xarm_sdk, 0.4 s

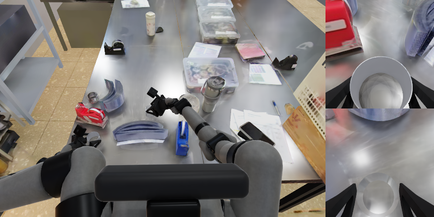R 602 65 55, 31 72 -62, 92 -39 0, 56. L 418 331 38, 72 -53 -44, -59 -81 1, 61. Camera -82 19 851, 65 -2 -76, -1 -100 2
right.set_servo_cartesian([602.5, 64.7, 55.4, 179.8, -51.6, 67.0])
right.set_gripper_position(529)
left.set_servo_cartesian([418.1, 331.3, 37.6, 178.4, -64.0, -34.8])
left.set_gripper_position(574)

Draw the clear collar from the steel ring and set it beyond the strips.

right.set_servo_cartesian([602.7, 63.2, 54.1, 179.0, -51.7, 67.2])
right.set_gripper_position(659)
left.set_servo_cartesian([447.7, 343.9, 43.7, 178.7, -66.3, -32.1])
left.set_gripper_position(188)
